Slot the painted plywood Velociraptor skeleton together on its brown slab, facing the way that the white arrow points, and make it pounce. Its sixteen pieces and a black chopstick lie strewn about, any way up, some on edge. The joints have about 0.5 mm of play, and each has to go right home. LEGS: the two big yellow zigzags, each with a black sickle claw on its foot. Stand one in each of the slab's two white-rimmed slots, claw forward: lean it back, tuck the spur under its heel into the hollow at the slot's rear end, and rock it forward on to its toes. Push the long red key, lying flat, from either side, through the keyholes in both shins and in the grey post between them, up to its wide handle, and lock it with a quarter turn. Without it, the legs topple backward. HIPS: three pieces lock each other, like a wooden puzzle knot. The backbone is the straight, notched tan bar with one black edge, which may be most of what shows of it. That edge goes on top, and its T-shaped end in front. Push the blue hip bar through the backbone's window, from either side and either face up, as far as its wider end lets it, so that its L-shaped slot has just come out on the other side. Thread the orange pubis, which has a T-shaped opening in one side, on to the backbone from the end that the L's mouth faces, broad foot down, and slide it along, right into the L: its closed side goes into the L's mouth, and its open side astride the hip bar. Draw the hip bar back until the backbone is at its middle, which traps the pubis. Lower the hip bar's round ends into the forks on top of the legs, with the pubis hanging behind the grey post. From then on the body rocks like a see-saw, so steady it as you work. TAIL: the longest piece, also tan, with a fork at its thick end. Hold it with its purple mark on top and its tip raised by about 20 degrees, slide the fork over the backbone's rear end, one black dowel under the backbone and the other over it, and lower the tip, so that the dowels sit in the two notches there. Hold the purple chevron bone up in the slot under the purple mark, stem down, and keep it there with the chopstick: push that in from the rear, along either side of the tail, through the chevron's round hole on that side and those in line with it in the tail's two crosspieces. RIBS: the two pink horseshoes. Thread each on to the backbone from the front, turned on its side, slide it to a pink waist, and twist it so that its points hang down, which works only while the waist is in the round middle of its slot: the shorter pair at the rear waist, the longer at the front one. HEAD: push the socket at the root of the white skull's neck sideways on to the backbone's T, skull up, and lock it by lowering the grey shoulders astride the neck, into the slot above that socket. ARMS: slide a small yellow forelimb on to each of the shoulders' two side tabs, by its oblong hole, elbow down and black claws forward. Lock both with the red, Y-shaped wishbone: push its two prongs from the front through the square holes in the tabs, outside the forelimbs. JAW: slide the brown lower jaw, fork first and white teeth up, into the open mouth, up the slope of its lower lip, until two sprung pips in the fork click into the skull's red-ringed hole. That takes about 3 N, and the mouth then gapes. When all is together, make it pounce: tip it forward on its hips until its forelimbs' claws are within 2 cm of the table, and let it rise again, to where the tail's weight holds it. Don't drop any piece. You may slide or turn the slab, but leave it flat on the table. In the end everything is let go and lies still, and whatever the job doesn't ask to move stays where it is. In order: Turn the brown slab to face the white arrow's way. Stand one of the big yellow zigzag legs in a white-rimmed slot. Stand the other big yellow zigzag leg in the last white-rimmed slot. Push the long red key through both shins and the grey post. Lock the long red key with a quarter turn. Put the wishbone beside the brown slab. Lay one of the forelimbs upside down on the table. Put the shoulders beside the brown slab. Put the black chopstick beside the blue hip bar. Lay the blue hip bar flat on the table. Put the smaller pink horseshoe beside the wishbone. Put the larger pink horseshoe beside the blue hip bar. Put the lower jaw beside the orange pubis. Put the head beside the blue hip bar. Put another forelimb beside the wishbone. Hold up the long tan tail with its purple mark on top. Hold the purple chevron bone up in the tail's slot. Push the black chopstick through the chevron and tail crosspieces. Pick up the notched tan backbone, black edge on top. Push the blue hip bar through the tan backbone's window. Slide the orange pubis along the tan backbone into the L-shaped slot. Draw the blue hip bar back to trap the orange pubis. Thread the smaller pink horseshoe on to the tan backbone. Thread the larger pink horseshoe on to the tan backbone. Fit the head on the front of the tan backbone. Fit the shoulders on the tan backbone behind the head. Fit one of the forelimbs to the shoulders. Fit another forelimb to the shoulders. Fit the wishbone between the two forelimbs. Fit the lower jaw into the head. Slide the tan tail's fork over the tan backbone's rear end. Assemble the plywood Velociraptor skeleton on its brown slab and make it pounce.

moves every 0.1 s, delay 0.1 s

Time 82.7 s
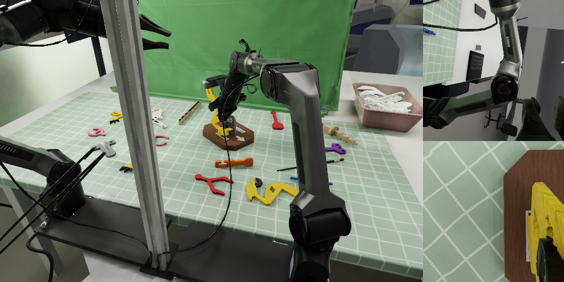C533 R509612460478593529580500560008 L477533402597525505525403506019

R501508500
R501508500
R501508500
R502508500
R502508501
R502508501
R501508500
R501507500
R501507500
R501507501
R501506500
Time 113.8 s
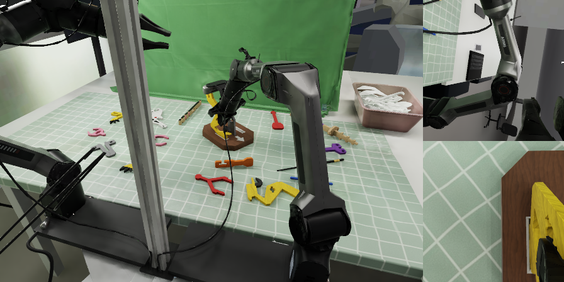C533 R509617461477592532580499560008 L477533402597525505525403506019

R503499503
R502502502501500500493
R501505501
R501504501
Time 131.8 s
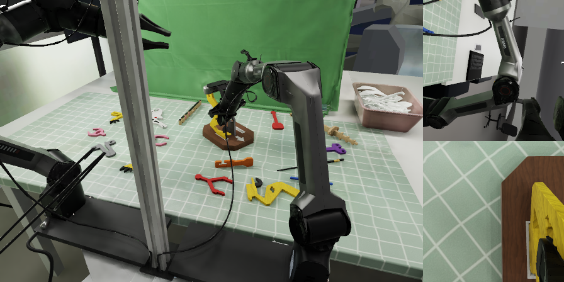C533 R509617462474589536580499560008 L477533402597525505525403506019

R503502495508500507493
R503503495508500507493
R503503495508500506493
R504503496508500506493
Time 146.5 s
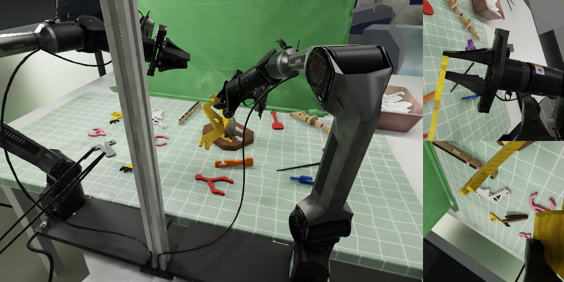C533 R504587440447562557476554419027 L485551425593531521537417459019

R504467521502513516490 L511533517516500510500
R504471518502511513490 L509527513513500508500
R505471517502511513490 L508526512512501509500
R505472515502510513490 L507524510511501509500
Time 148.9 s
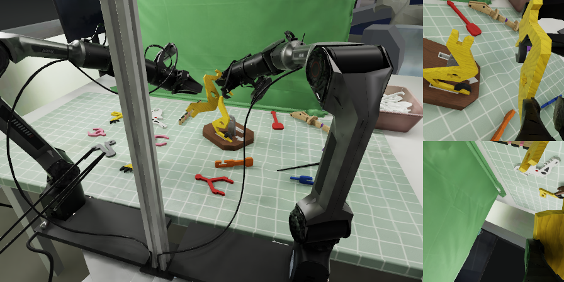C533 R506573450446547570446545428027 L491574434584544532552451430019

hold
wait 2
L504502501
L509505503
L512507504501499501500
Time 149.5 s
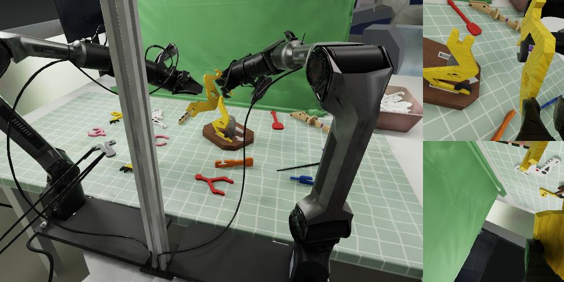C533 R506573450446547570446545429027 L492574435584544532552451430019

L513506505
L513503506
L512500507
L511499506
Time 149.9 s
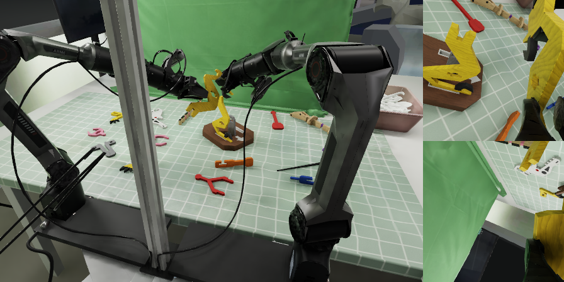C533 R506573450446547570446545429027 L495578436583546533554452431019

L510498505
L509497505
L509497504
L509498504
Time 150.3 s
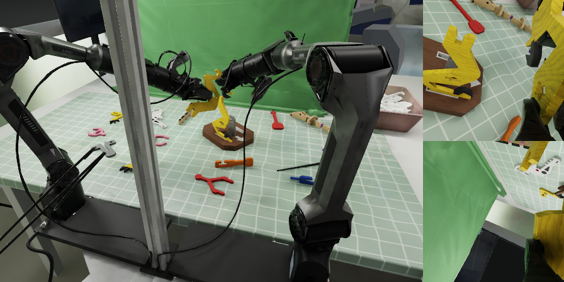C533 R506573450446547570446545429027 L498580437583546533554452431019

L508498504
L506496503
L504495502
L502494501
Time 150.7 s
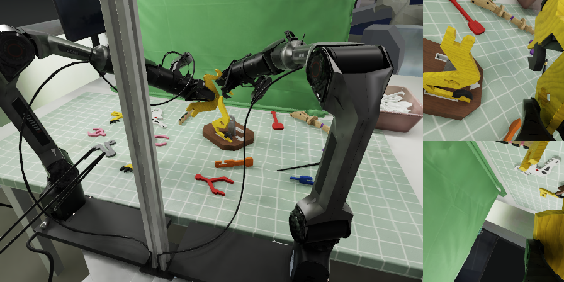C533 R506573450446547570446545429027 L500581438583546533554452431019

L502494501
L502494501
L502494501
L501496501
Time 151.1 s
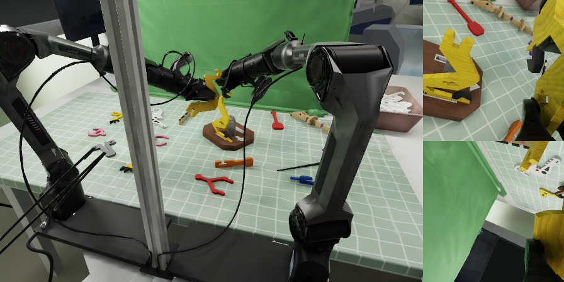C533 R506573450446547570446545429027 L500580438583545533554452431019

L501498500
L500499500
hold
hold
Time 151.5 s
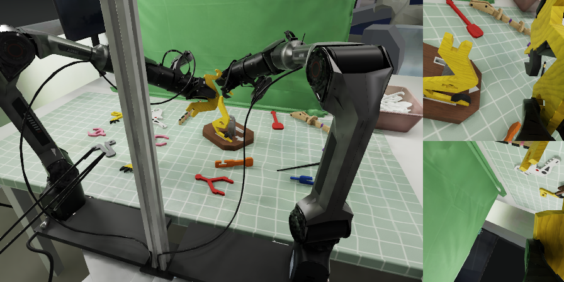C533 R506573450446547570446545429027 L500579438583545533554452430019

hold
L500500500500500500480
L500500500500500500480
L500499500500500500492
L500500500500500500492
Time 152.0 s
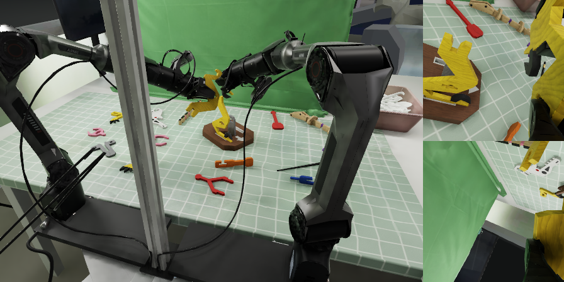C533 R506573450446547570446545429027 L501579438583545533554452430008

L500500500500500500492
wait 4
R499500499500500500514
R500500500500500500513
R500500500500500500511
hold
hold
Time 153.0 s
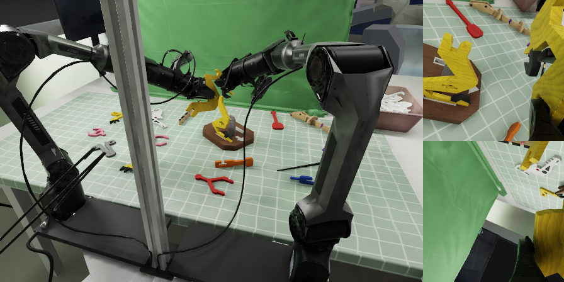C533 R506572450446547570446545429039 L501579438583545533554452430008

hold
R504498494
R508495490
R510494487
R507499489
R506503490
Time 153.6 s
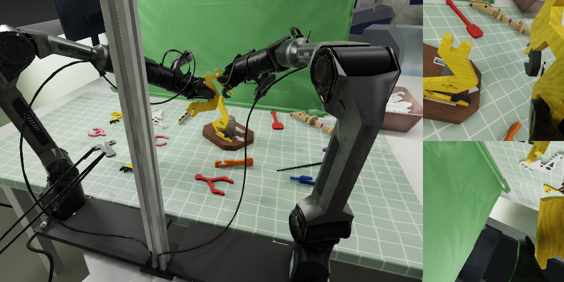C533 R508569448446545572445546430039 L501579438583545533554452430008

R505504490
R506504490
R505503490
R506503491
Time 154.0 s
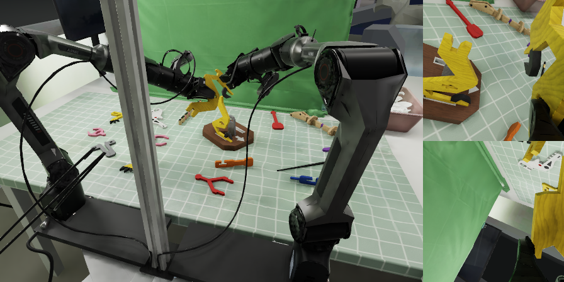C533 R509567445446545571445546430039 L501579438583545533554452430008

R505504491
R504505492
R502506494
R502507496
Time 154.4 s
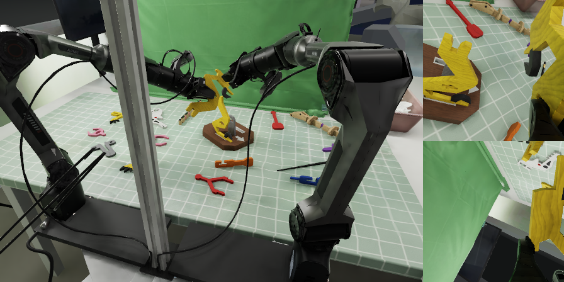C533 R511566444446545571445546430039 L501579438583545533554452430008

R501507497
R501508497
R501507497
R501507497
R500506497
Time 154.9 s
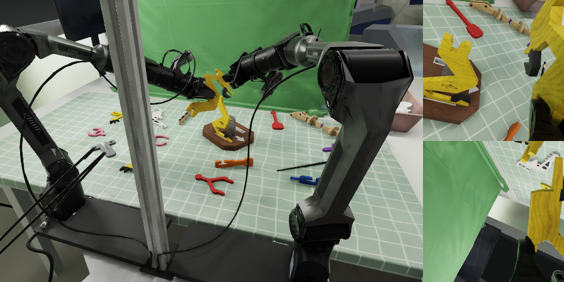C533 R511567443446546571445545430039 L501579438583545533554452430008

R500504498
R500502499
hold
hold
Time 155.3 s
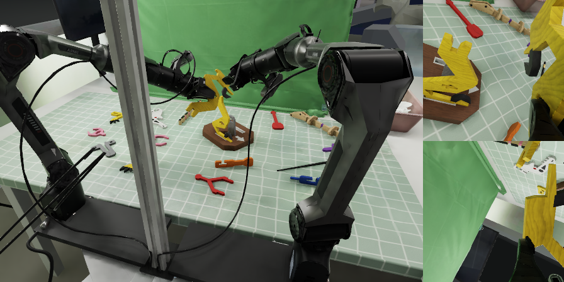C533 R511568443446547570446545429039 L501579438583545533554452430008

hold
R506496492501499497485 L498497496492499496492
R512492484502498495485 L497495492485498493492
R513492482505496488492 L496493488479497491492
R510494484508495483500 L495491486477497490492
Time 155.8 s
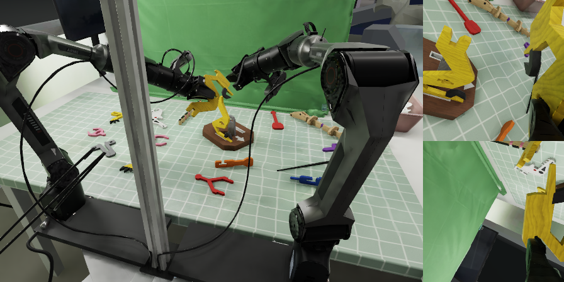C533 R513566440447547570448548429025 L500579437584544531553445436008

R508496487510494479500 L494490485477497491492
R508496489512494478500 L493491484476497491492
R508494490513494478500 L492492483476497492492
R509492491513494477500 L492493483476496492492
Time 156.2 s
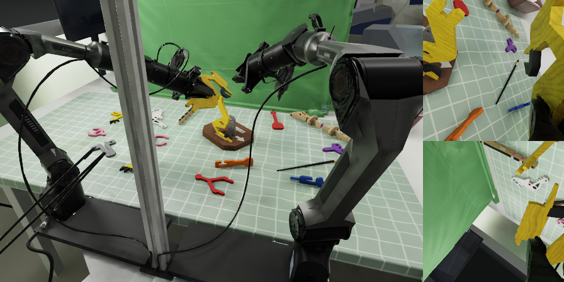C533 R517565434453552572465563431025 L499576433587543524549425455008

R509491492513494477500 L492493484476496493492
R510490493514495477500 L492493486476497494492
R511488493514495477500 L493492488475497494492
R511487493515495477500 L494491490475497494492
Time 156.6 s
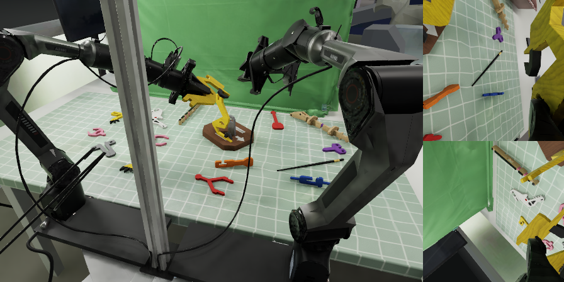C533 R520563431461553575486577438025 L497574429589542517544413480008

R511486494515495477500 L496487493476496493492
R511486495515495477500 L497483497477496492492
R512487498514495477500 L498480500477496491492
R513488499514496477500 L498478502477496490492
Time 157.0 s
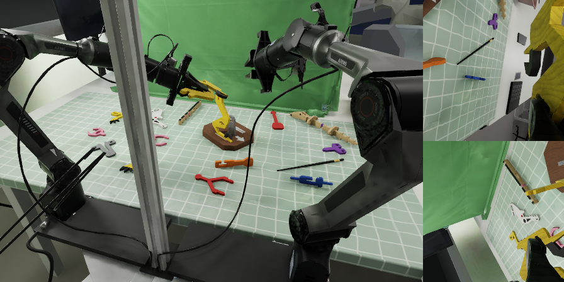C533 R524559428469551580509586449024 L496572428591540510540408506008

R512489500514496477500 L499478503476497490492
R512489501514496476500 L499480504475497491492
R511489502514496476500 L499486502482498494492
R510488503514495476500 L500492500490499496492
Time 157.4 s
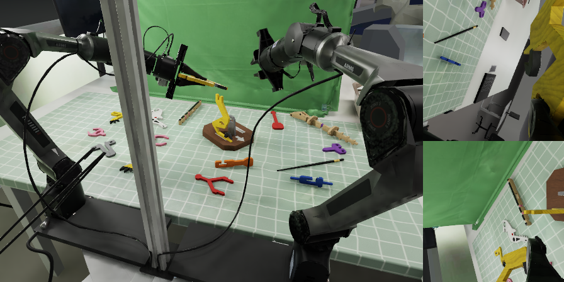C533 R529557427478548585532586460024 L495566429594534506531410530008

R508488504514495476500 L501496499496500497492
R507488504513494476500 L501497500
R505489504513494476500 L500497500
R503489504513493476500
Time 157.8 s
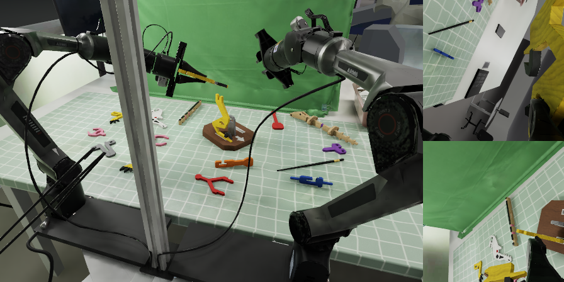C533 R534555428486542590555579472024 L495564429595532505528411535008

R500489504513492476500
R497489504513492476500
R494490503512491476500
R492491503512490477500
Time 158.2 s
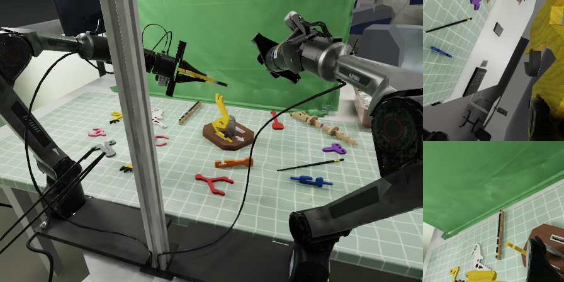C533 R535554428489535593575564484024 L495564429595531504528411536008

R489492502511488477500
R486494501511487477500
R484495500511487477500
R482496500510487477500
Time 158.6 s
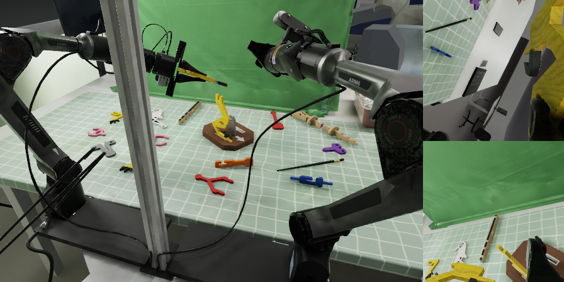C533 R534553429487529595589545498024 L495564429595531504527411536008

R481496499510486477500
R481497498510486477500
R481497498510486478500
R481497498511486478500
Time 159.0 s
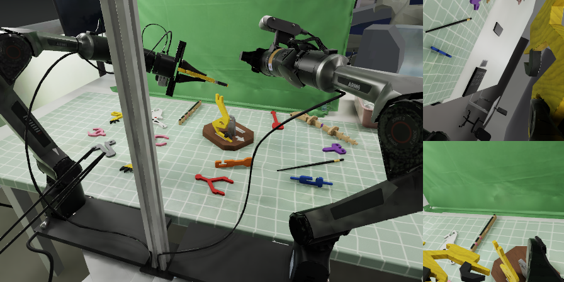C533 R530553429482525595597522512024 L495564429595531504527411536008

R480497497511487478500
R480498496512487478500
R480498495512487478500
R480498495512487478500
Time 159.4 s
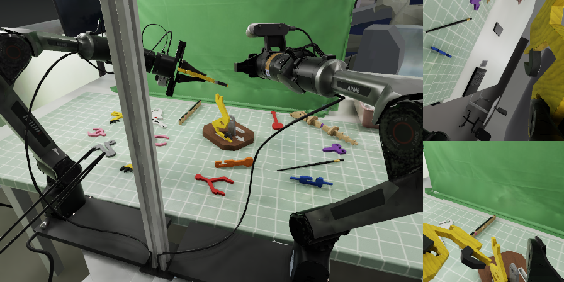C533 R526553428476522595597497526024 L495564429595531504527411536008

R480498494513488478500
R480498494513488478500
R480498493514488479500
R480497493514489480500
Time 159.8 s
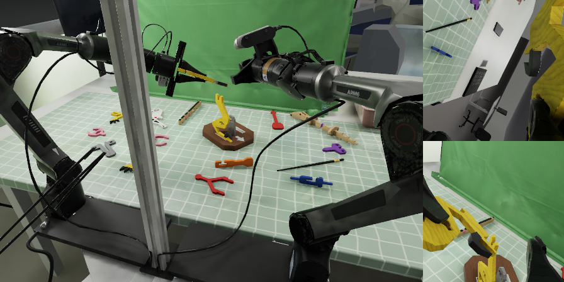C533 R521554427469519593588469536024 L495564429595531504527411536008

R480497492514489481500
R480497492514489481500
R480498491514488482500
R479498490515488482500
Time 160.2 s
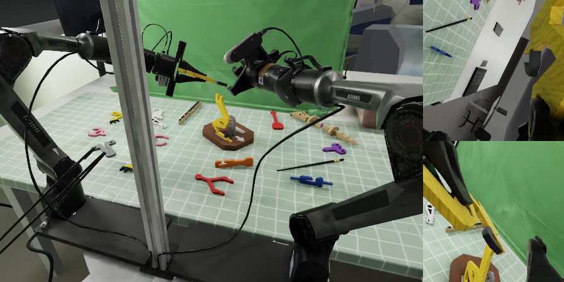C533 R517555425462515591574446540024 L495564429595531504527411536008

R477500488514487482500
R476501486515486481500
R477502486513486483500
R478503486512486484500
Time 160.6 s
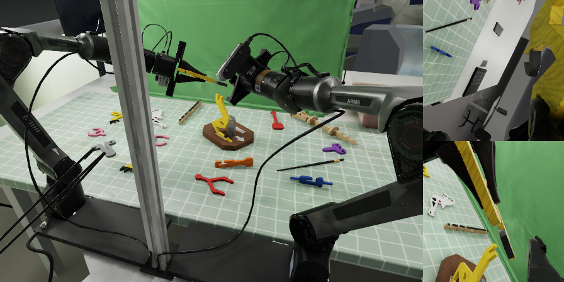C533 R511556421454512588555427540024 L495564429595531504527411536008

R480502487509488488500
R483502488507490491500
R485501490506491493500
R487501491505492494500
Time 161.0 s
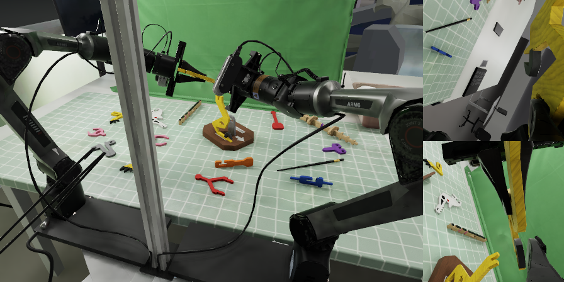C533 R506558418446513583540417538024 L495564429595531504527411536008

R487500491505492495500
R488501491504493495500
R488501491504493496500
R489500493504494497500
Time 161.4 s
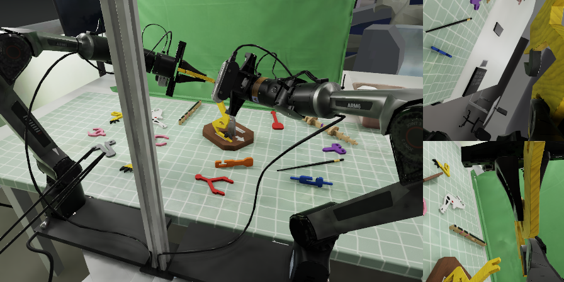C533 R504559416442514581531413537024 L495564429595531504527411536008

R491499495503495499500
R493498496502496500500
R494497497501497501500
R494498497
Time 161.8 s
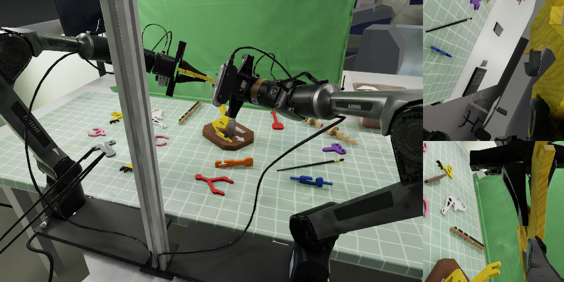C533 R503560415441513579527411536024 L495564429595531504527411536008

R495498498
R496498498
R497498499
hold
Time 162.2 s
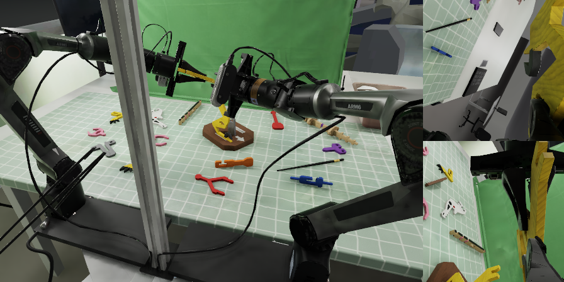C533 R502559414439512578527411536024 L495564429595531504527411536008

hold
hold
hold
R497500505
R493501508
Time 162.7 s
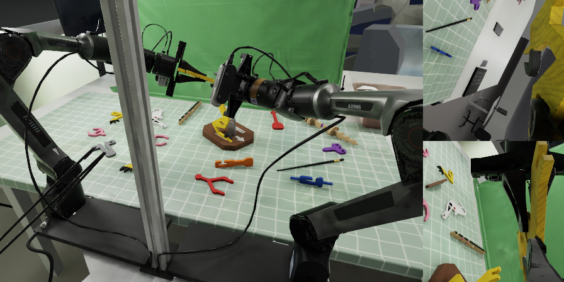C533 R501559414439512578528411536024 L495564429595531504527411536008

R491501512
R490500514
R492499514501500500500
R492499512
